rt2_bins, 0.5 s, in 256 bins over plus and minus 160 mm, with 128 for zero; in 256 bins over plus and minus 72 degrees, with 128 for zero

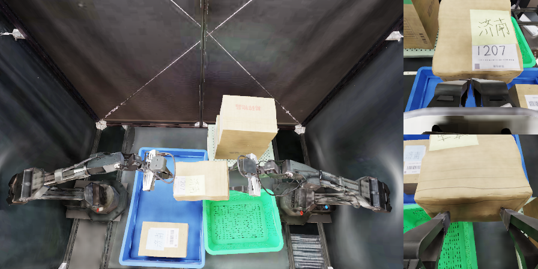R 42 -121 319, 0 77 -63, 100 -1 -2, 64. L 55 120 297, -4 -75 -66, -100 3 3, 0. Camera -166 8 1139, 44 -1 -90, 1 -100 2

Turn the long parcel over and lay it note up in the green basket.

0 129 128 125 128 128 128 0 129 129 127 129 127 128 255
